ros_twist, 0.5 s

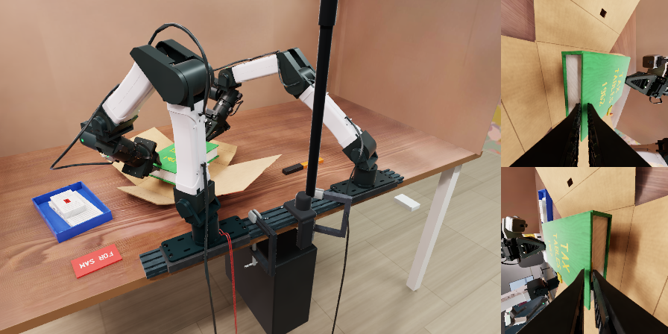R 387 92 86, -27 71 -65, 33 -57 -75, 9. L 278 281 89, 44 -58 -68, 37 -57 73, 9. Camera -592 453 565, 76 -42 -49, -48 -88 0

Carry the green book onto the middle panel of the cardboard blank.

right_twist: {linear: {x: -0.001, y: 0.001, z: -0.001}, angular: {x: 0.00, y: 0.00, z: -0.01}}
right_gripper: {position: 0.000}
left_twist: {linear: {x: 0.000, y: 0.001, z: 0.000}, angular: {x: 0.00, y: 0.00, z: -0.01}}
left_gripper: {position: 0.000}
